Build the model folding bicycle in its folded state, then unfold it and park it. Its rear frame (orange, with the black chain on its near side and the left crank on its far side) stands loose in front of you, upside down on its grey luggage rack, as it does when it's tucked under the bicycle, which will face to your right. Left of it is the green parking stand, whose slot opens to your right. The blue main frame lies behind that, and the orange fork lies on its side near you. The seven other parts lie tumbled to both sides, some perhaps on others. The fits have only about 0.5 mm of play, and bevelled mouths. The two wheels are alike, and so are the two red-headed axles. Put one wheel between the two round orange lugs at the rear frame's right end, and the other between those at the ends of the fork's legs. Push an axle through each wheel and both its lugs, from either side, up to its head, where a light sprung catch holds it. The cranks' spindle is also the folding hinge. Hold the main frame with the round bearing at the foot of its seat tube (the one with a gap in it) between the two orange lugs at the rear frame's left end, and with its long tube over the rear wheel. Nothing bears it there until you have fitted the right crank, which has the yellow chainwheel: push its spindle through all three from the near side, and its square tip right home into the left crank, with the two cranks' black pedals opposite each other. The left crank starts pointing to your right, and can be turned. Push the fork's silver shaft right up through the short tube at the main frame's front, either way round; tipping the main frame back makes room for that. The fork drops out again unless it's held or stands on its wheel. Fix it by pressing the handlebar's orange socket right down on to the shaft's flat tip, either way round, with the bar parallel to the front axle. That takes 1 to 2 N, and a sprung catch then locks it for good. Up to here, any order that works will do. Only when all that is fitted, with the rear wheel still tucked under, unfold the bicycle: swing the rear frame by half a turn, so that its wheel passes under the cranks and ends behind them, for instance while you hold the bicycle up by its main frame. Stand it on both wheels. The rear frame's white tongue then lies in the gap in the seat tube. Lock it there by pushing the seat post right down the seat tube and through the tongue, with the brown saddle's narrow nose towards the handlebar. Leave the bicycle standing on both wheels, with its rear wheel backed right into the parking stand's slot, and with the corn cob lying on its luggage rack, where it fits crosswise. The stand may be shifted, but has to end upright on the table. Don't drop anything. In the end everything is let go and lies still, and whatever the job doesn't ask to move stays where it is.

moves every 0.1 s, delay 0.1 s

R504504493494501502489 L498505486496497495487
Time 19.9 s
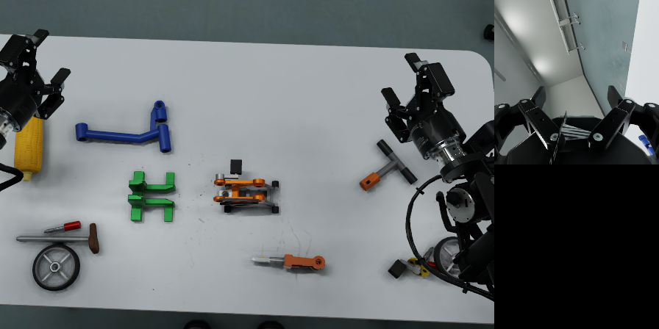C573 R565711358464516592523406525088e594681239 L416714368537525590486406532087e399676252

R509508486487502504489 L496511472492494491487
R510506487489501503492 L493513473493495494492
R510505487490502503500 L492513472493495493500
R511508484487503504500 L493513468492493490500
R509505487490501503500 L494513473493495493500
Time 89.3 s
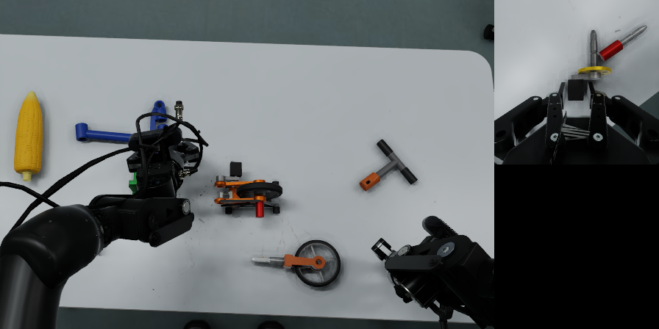C573 R572760277513598514428499569030e585639259 L457758338489576564599499517030e440660270

R499500500500500500484 L500501499500501500484
R499500500500500500488 L500501499500501500486
R500500500500500500488 L499501499499500500486
R500500500500500500488 L499501499499500500486
hold
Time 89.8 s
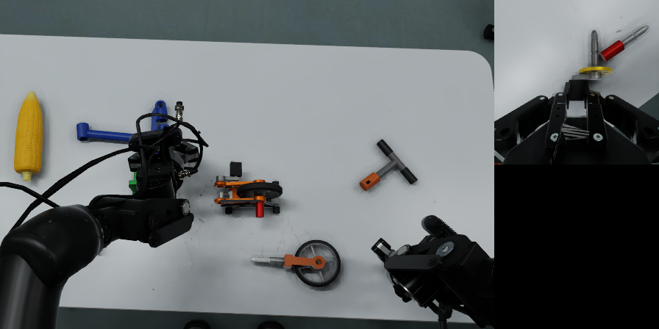C573 R572760277513598514428499569022e585638258 L458758338490576564599499516023e440659270

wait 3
R499483500502498504490 L499480499500497497490
R498466500504496508490 L498458499501495493490
R499469503506496513490 L497450506503492489490
R497479504508495516490 L494455507503489486490
R497485502508494516490 L494461504503488485490
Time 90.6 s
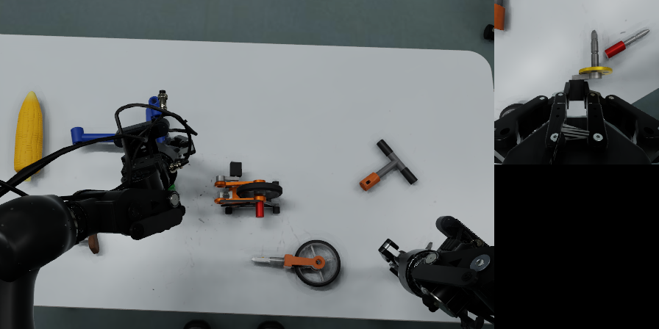C573 R570750277497598520424485563022e592630250 L458746336494578562596487525023e433648271

R493486501508494516490 L493462504503488485490
R488487502508495516490 L495464503502488484490
R485487502509495516490 L495464503502488484490
R480488501509494516490 L495466502502488485490e479479490
R476490500508494516490 L496467501502488485490e481480489
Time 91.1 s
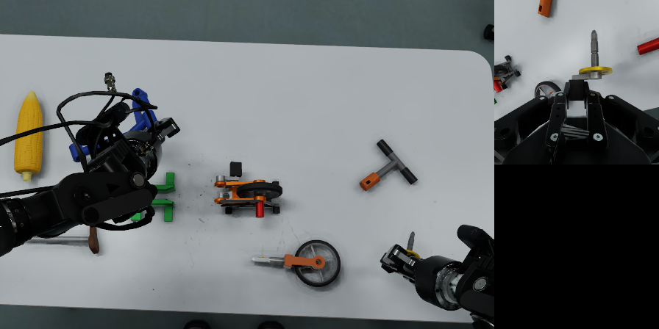C573 R562743278466588533426453548022e602630238 L456730335504579562581462544023e419638268

R471491500508494514490 L498468502502490486490
R468493500508495513490 L498471501501490486490
R474495499505496510490 L496479501501492490490
R474498498504496507490 L497483502501493492490
R468496500506496508490e500516506 L499483501500493491490
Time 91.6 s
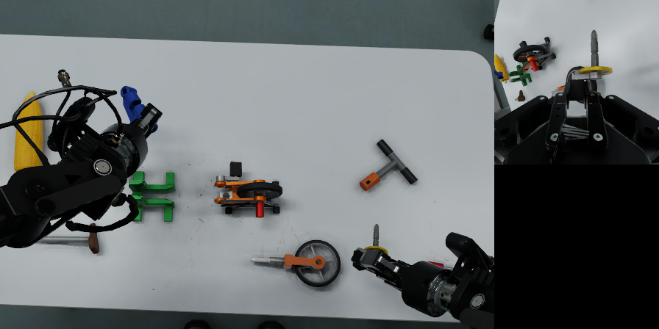C573 R548738279444572541435431533022e604635238 L456719333511578562562446557023e411633263

R462496498506495509490e500520507 L499481501500493490490
R477499497503497506490 L498486502501495494490
R476499497503497504490 L498487501501495495490e497492495
R469498500505497504490 L500486499500493492490e495492494
R460498498505496506490 L500482501501493491490
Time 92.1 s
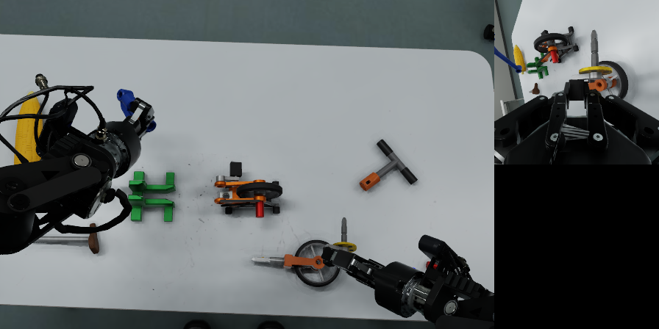C573 R534737280435562544441422521022e602642242 L456714331516577561547439564023e406631260

R472500497503497505490e497518505 L499486502501495494490
R473501497503497503490e497518504 L498488501500494494490
R470502500504499502490 L500487499499493491490
R462501498504497503490 L500486499500493490490
R472501496502497502490 L497490500500495494490
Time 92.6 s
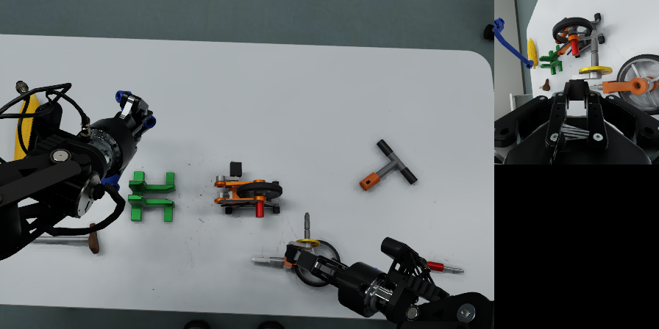C573 R518736281429554546445417512022e598652247 L457707330521576562530435570023e402630257

R473502498502498501490 L498491499499495494490
R467504500504499500490 L499489498499493492490e496494494
R461504499504497500490e481524512 L499488498499492491490e496494494
R472503497502498500490e489518505 L499489501500495495490
R475505499502499498490 L500489501500495494490
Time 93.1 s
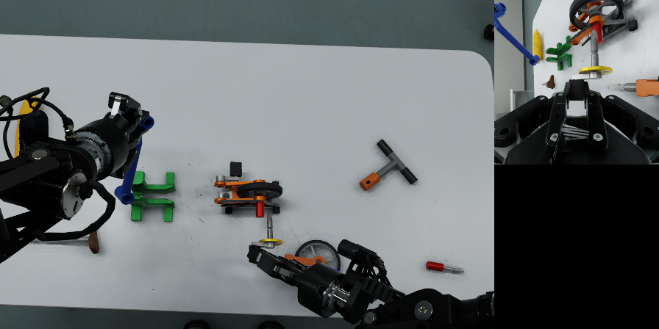C573 R502738281428551547444417505022e590661254 L457704328524575561514435574023e399629254

R469509499503499495490 L500489499499493492490
R462509499504498496490 L499490498499492491490
R471505498503498498490e481517505 L498494499500495494490
R475511499502498494490e480517504 L498494499499495494490e499493495
R474519501502499490490 L500492498498493491490e499492495
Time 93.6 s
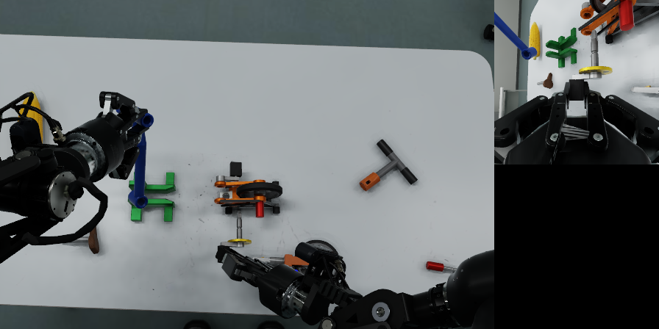C573 R489742282432555549437422501022e579669259 L458700326528573562497436577023e396629252

R467518500503498490490 L502486499499492491490
R478508501502498495490 L501487497498490488490
R490500502e499509496 L501489495497489486490
R499499505e509510493 L499493494496489486490
R502501505 L500493494496489486490e494497492
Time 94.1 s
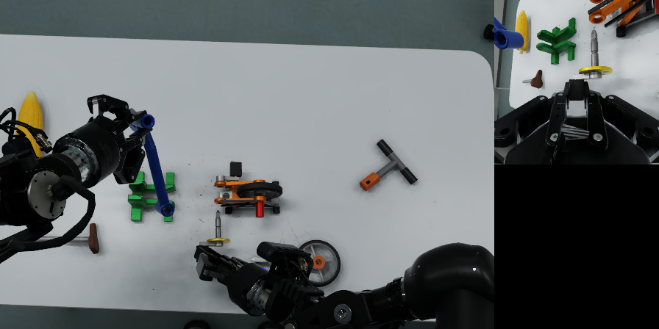C573 R479748283437561549429429497022e569674262 L460695324534570562471445578023e393629249

R501501503 L500494494496488486490e496495492
L501491496497489486490
Re509511491 L502494496497489486490
Re511513489 L501498495496488486490
R504502501 L502500493495489486490
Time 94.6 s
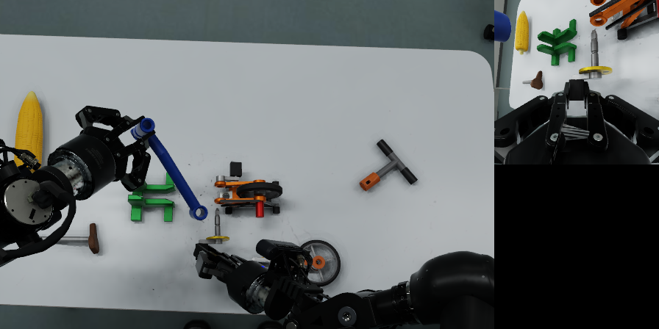C573 R479748284437561549429429497022e572677259 L462693320539566564442464573023e389630245

L501501494495489486490
R500498502 L501503494495489486490
Re509513488 L502504494495489485490
Re510516486 L502506494495489485490
R503503499 L501508494495490486490
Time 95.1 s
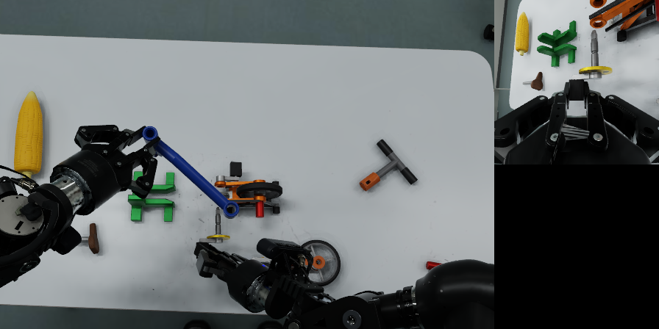C573 R479748284437561549429429497022e574680257 L464694317544561566422490561023e386633243

L502509493495490486490
L502510494494489485490
Re507512488 L503513494494490485490
Re507513487 L502514495495490485490
R502502499 L503516494494490485490e500509502
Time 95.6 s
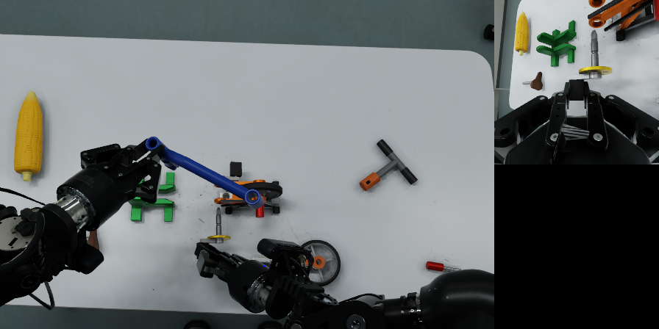C573 R480748284437561549430429498022e576683254 L465698314547555569413519545023e385639242

L504518493494491485490e501510504
L506518494495492485490
Re504509491 L506521494494492485490
Re504510490 L506525494493492484490
L505526495494492484490
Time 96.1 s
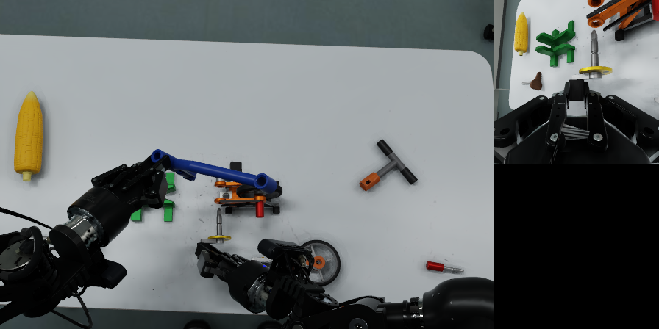C573 R480748284437561549429429498022e577685252 L467706312550548572416548526023e384646244

L505528496494492484490
L506529496493493483490
L506530496494493484490
L505528496495494486490
Re502506493 L506522496496496490490
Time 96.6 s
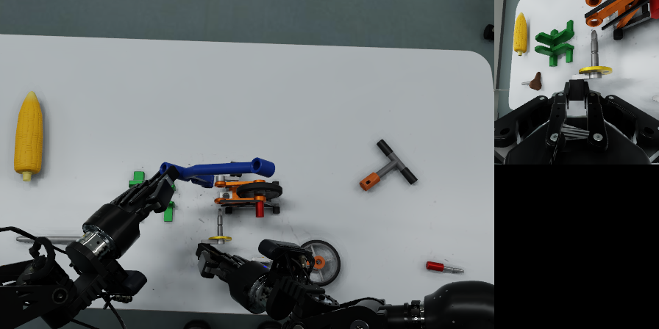C573 R480748284438561549429429498022e577686250 L469718310552540575431572509023e385659244

Re502507493 L504517498497497493490
L504514499498498493490e502522492
L503513499498498494490e501522491
L502514497497498495490
L503510498498498495490
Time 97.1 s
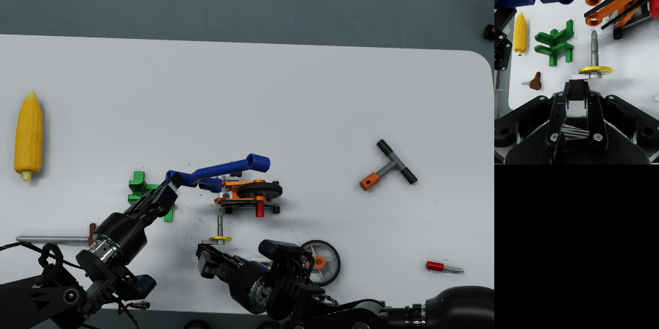C573 R480748284438561549429429498022e578687249 L470726310553537576441581501023e386669241

L503507500499499496490
L503506500499499497490
L503504500e501511494
L503503500e501510493
L501506499
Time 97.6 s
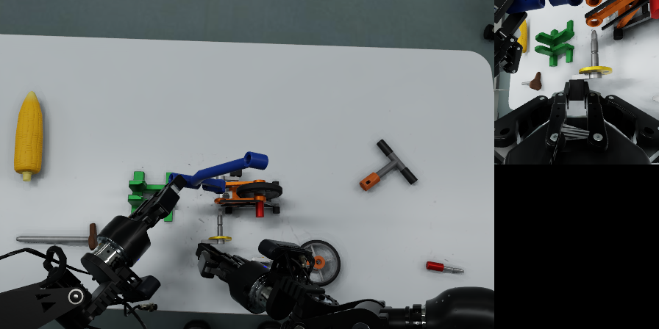C573 R480748284438561549429429498022e578687248 L471728310553536577445584498023e387674240

Re501504496 L501505500
Re501504496 L502501501
L502500500
L502499500
L502499500
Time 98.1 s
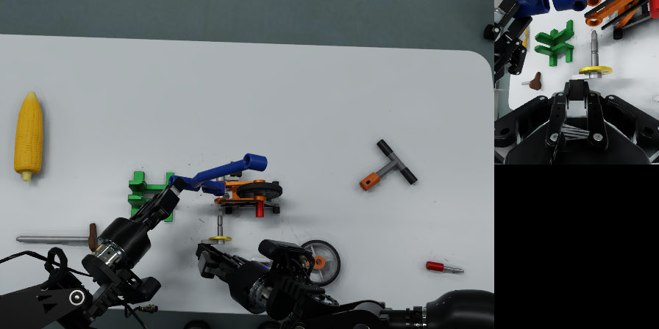C573 R480748284438561549429429498022e578688248 L470730309553537577445584498023e387675239

L502499501
L502499501
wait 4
R500500502 L500500500
R500500503 L500502500
R501500504 L500503500500499500490
R501499505 L500504499
R501499504 L500507498
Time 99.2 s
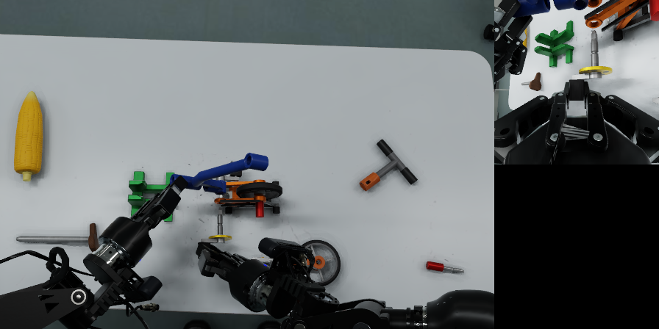C573 R480748285438561549429429498022e578688248 L471730310553536577446584498023e388676239

R500499502 L499510499
L500511499
L500511498e503510494
L499511498e502510494
L498512497
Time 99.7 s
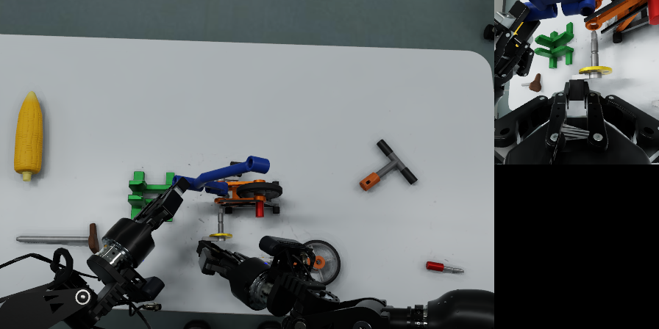C573 R480748285438561549429429498022e579688248 L471733310553535577446584499023e389679238

L498511498
L500509498
L500508498
L500504498
L500502498
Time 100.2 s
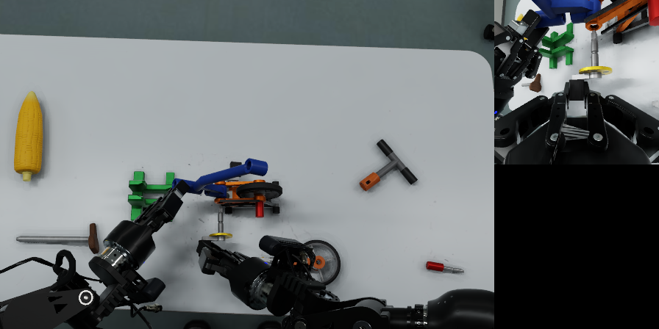C573 R480748286438561549429429498022e579688248 L471737310552536577446584498023e390681237

L500502498
L500502498
L500502498
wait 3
R500500501 L500501499501499500490
L499501499501498500490
R500500505
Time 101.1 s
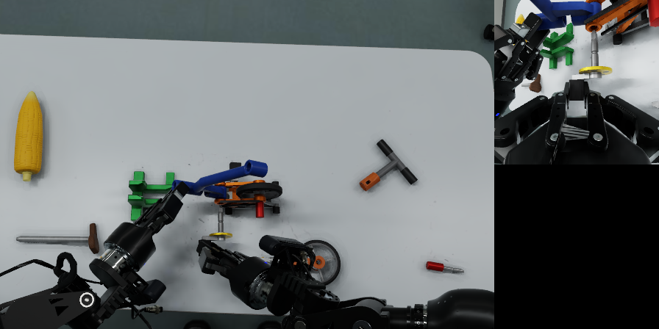C573 R480748286438561549429429498022e578688248 L471738309552536578445584498023e390681237

R500500508
R500500517
R499500522
R500500517
R500500513
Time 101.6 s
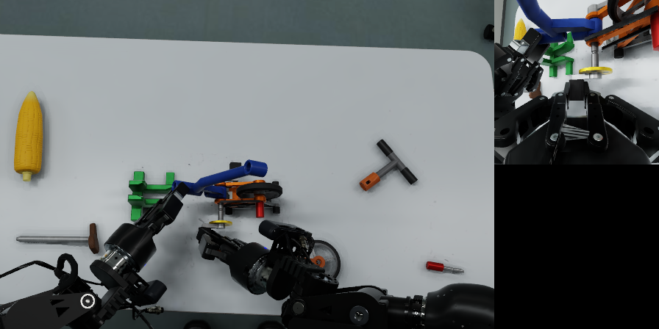C573 R480748292437561549430429498022e577687249 L471738309551535578446584498023e390682237

R500500514
R500500512
R500500510
R500500509
R501500509
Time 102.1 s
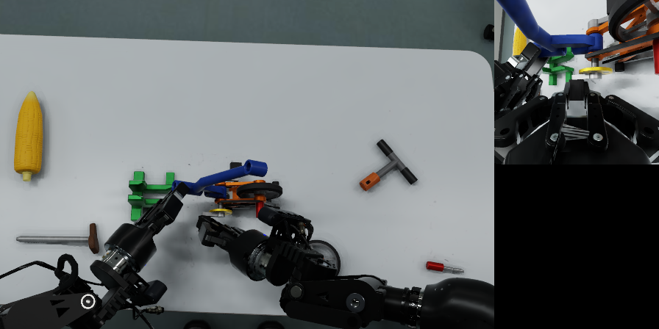C573 R480748297437561549430429498022e576686251 L471738309551535578446584498023e390682237

R501500509
R501500510
R501500509
R502500507 L501501498
R503499505 L502501498
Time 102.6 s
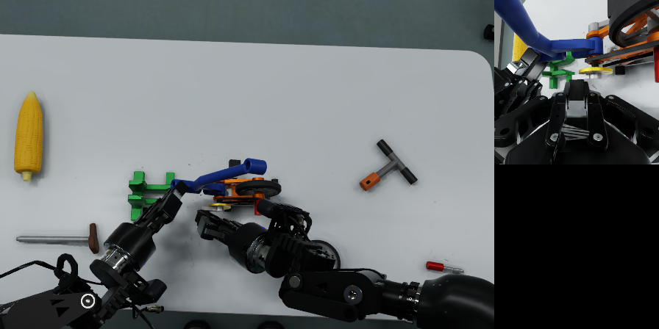C573 R479748300437561548430429498022e575686252 L470737310551535579445584498023e390682237

R503499503 L502501498
R503499502 L502501498
R503499502 L501501498
R503500502 L501501498
R502500503
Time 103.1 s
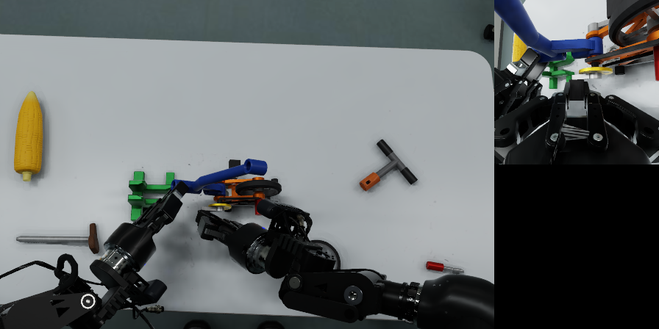C573 R479748300437561548430429498022e575686252 L470737309551535579446584498023e390682237

R502500503
R502500503
R502500503
R502500502
R502500502
R502500503
R502500503
R502500502
R502500502
R502500502
R501500501500500500490 L500500501499501500490
R500500500500499501490 L500500502497502500490
R500500498 L500500502498502500490
R500500497
R500500500
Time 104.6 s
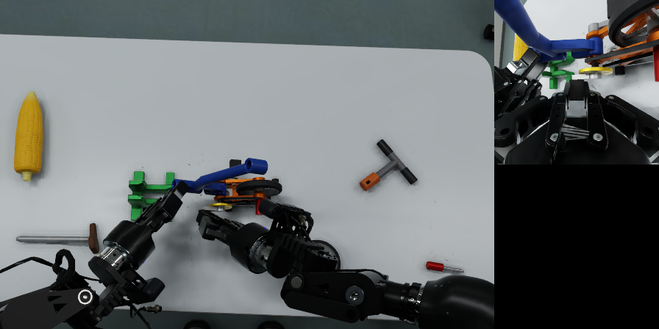C573 R480748300436560548430429497022e576686251 L471737310553537577446584497023e390681237

R499500503
R499500506 L499500502
R499500509
R500499510
R501499508
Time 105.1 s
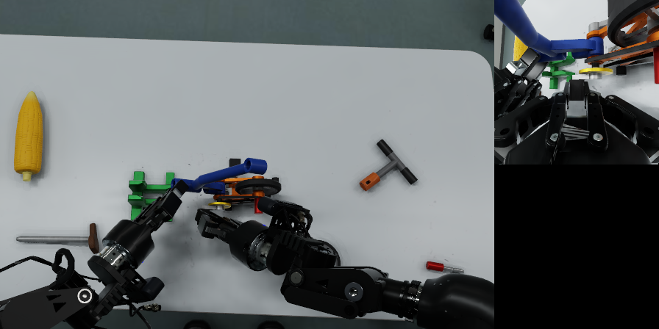C573 R479748300435561547430428497023e575685252 L470738310552537577445584497023e390681237

R502499507
R502499505 L502499499
R502499503 L502499499
R502498503 L502499499
R502498503 Le500503496
R502499503 Le500503496
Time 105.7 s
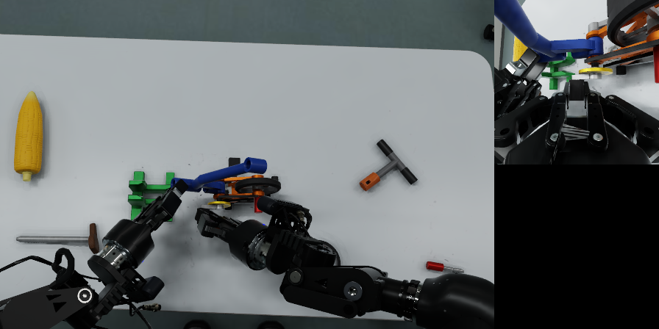C573 R479748301436561547430428497023e575685252 L470737310552537577445584497023e390681237

R501499503
R501499503
R501499503
R501499503
R501499503
R501499503
R501499503
R501499503
R501499503
R501499503
R501500502 L501501500
R500500500
R500500500500500500514
R500500500500500500512
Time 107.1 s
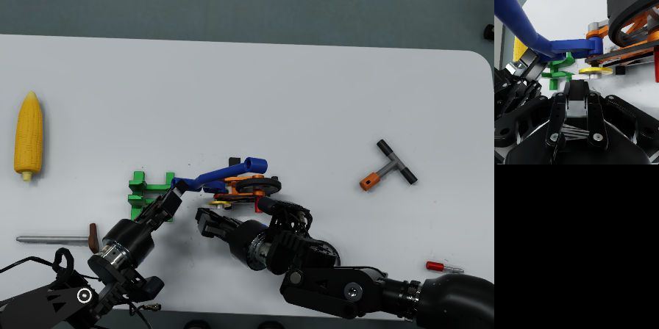C573 R479748301436560548430428497023e575686252 L470737310552537577445584497023e390681236

R499500500500500500509
L498501501
L498501501
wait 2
R503497497
R506494495
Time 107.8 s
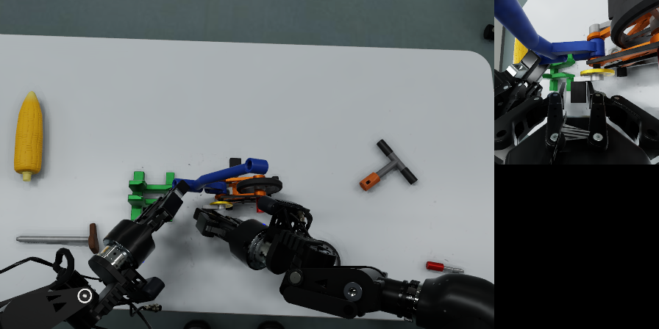C573 R479748301436560548430428497033e576685252 L471737310553537577446584497023e390682236

R507494495
R506495496
R505496496
R505495496
R505495496
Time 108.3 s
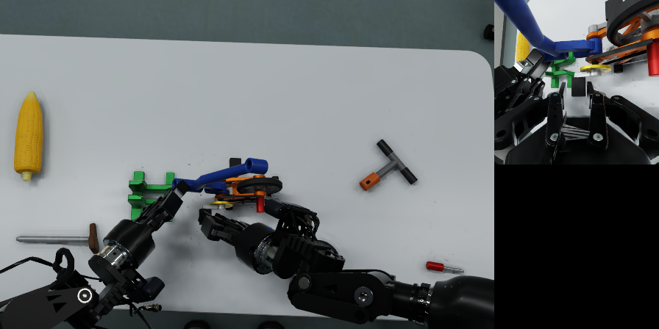C573 R482745299436560548430428497033e579684251 L471738310553537577446584497023e390682236

R504497497
R502499498
hold
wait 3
R515497500504494495510
R530493502509489491510
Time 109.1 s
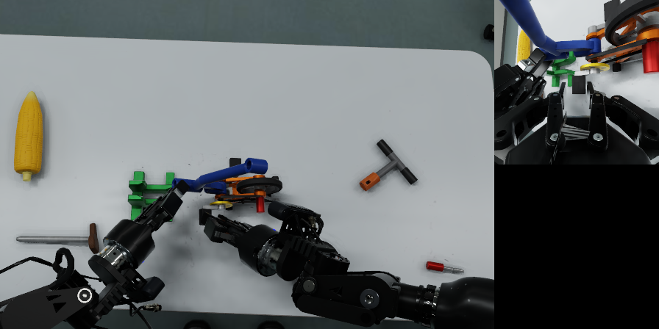C573 R484744298436561547429429495035e581682251 L471738310553537577446584497023e390682236

R523494506507494494507
R520495505507494494500
R521494503510489491500
R524493507511489490511
R519493507511489490511
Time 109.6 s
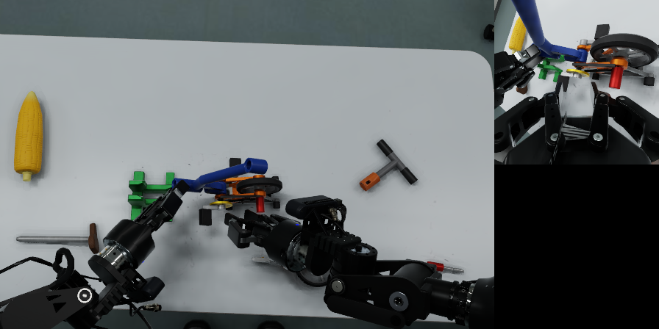C573 R496741299437563546423443472045e589673251 L471738310553537577446584497023e390682236

R515495506511488490517
R513495507511488490512
R512496508511488489507
R510497508511488489500
R507498508511488490511
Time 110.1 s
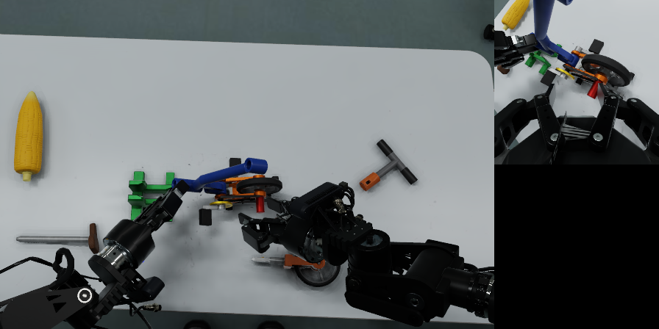C573 R503739301440566545423467446063e591665252 L471738310553537577446584497023e390682236

R505499508510488490511
R503500508510488489517
R500500508510487489512
R497502506509487489507
R496502507509487489500
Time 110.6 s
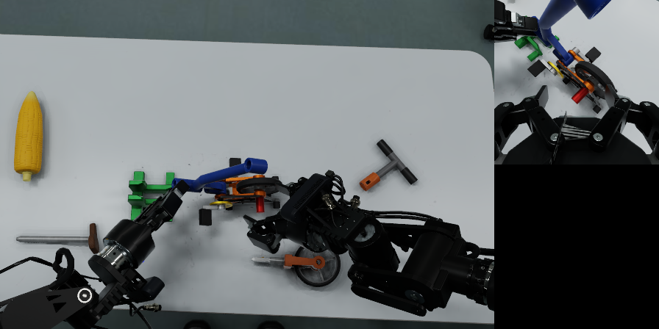C573 R505740305444570544434494425083e589659256 L471738310553537577446584497023e390682236

R493503506509487489500
R492504506509487489500
R488505505509486489500
R485506504508486488500
R478508502507486489500
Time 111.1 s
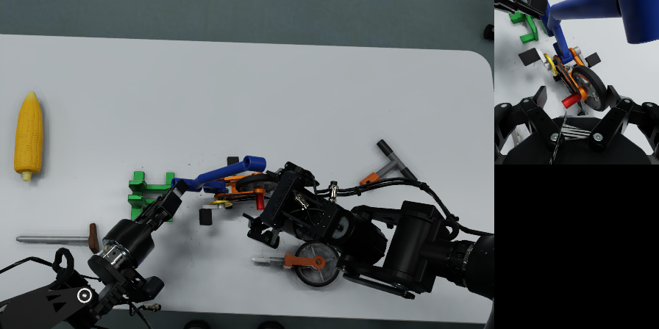C573 R503742309450574544454520413086e582656261 L470738310552537577445584497023e390682236

R472509499507485489500 L503499499
R500500500500500500500 L504499499
R500500500500500500500 L503499499
R513507509503499493500 L502499499
R495502502502497497500 L501498500
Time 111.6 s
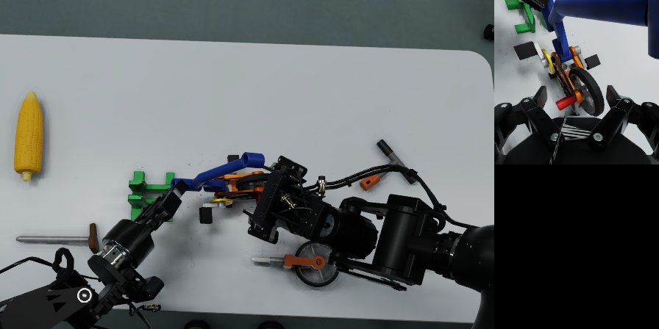C573 R502744311453576545462528412085e578655263 L470738310552537577445584497023e390682236

hold
hold
hold
hold
hold
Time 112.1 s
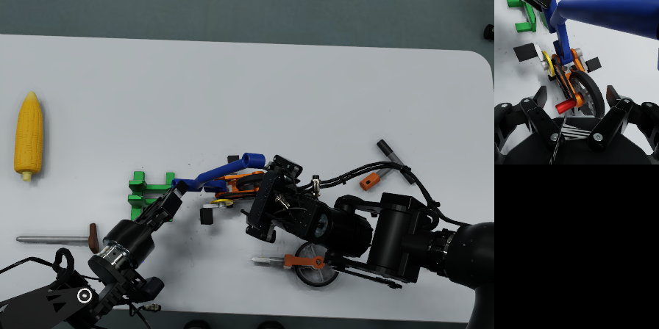C573 R501744311454577545464530412085e576655264 L470738310553537577445584497023e390682236

hold
R495501502500498499500
R489502504501496497500
R488503502501493495500
R489504499501490493500
R491504499502490493500
R490504498502490493500
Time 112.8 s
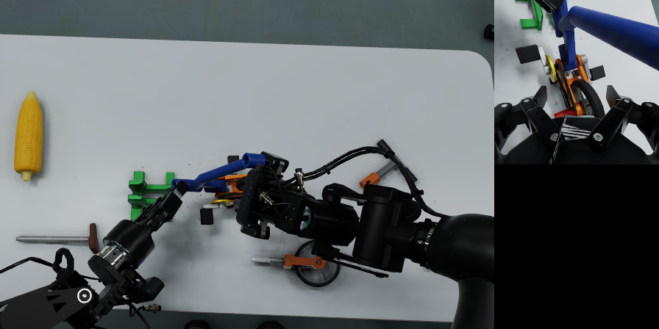C573 R497746312455580541477534409085e570654267 L470738310553537577445584497023e390682236

R489506498501494495500
R487507500501497498500
R487508501500497499500
R487508500500497498500
R488507501501497497500
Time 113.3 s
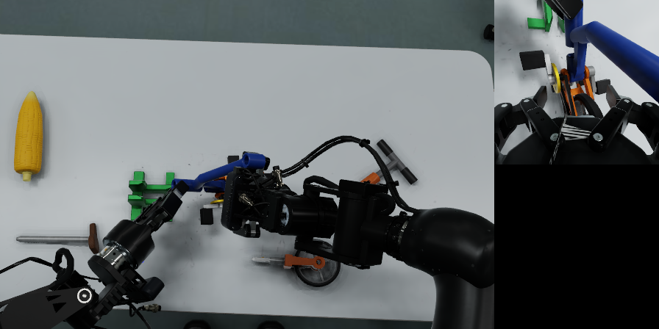C573 R491749313457582538488537408085e563655269 L470738310553537577445584497023e390682236

R488508500500496497500
R493505500
R495505500e499510499
R496506501e500512498
R496507499
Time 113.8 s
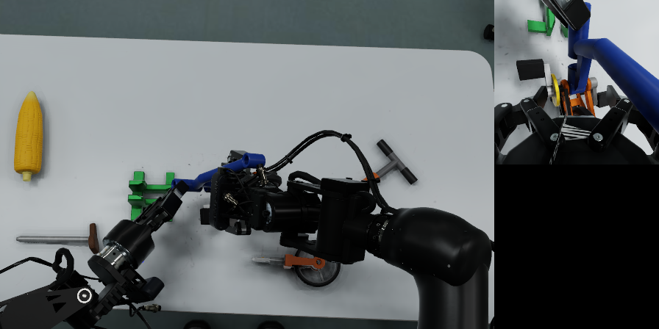C573 R487751314458583537493538408085e558657269 L470738310553537577446584497023e390681236

R496506500
R495506500
R495507500
R497505499
R499502499500500500473
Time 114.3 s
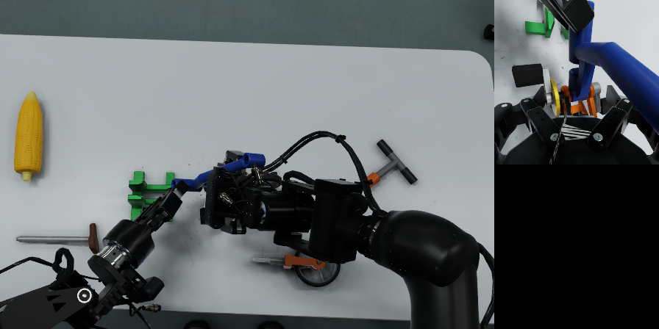C573 R485754314458583537492537408085e556661269 L470738310553537577446584497023e390681236

R500500500500500500473e504506498
R500500500500500500483e504506498
R501502499499501501490
R501502499499500501490
R501501499499500500490
